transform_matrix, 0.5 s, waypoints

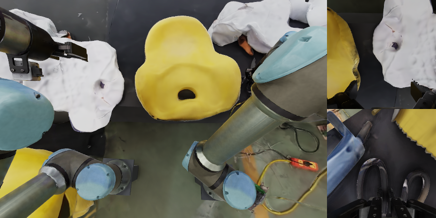R 556 -488 21, 0 0 -100, 45 89 0, 11. L 374 315 406, 47 1 -88, 0 100 1, 88. Camera 73 2 750, 36 3 -93, 5 -100 -2
right matrix: -0.895 0.447 -0.004 0.556 0.447 0.895 0.004 -0.488 0.005 0.002 -1.000 0.021; gripper: 0.011
left matrix: -0.883 0.000 0.470 0.374 0.006 1.000 0.010 0.315 -0.470 0.012 -0.883 0.406; gripper: 0.088

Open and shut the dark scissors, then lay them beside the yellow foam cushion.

right matrix: -1.000 0.025 -0.001 0.559 0.025 1.000 0.003 -0.480 0.001 0.003 -1.000 0.216; gripper: 0.000
